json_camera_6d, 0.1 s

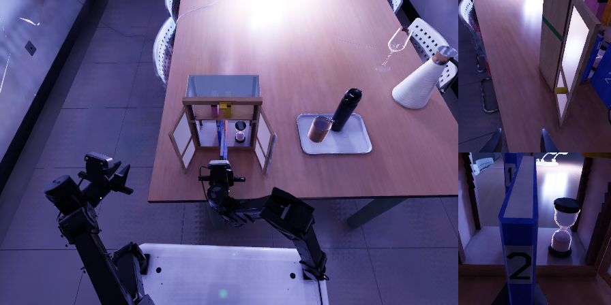R -23 36 956, 5 -81 58, 100 2 -6, 14. L -323 42 759, 33 -59 73, 94 29 -18, 27. Camera 962, -2 -51 -86
{"right": {"position": [-0.023, 0.036, 0.956], "rotation": [-0.035, -0.581, -0.813, 0.998, 0.021, -0.058], "gripper": 0.014}, "left": {"position": [-0.323, 0.042, 0.759], "rotation": [0.107, -0.749, -0.654, 0.939, 0.291, -0.181], "gripper": 0.027}}

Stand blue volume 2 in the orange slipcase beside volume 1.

{"right": {"position": [-0.024, 0.026, 0.953], "rotation": [-0.005, -0.567, -0.824, 0.999, 0.038, -0.033], "gripper": 0.000}, "left": {"position": [-0.323, 0.042, 0.759], "rotation": [0.107, -0.749, -0.654, 0.940, 0.292, -0.180], "gripper": 0.028}}
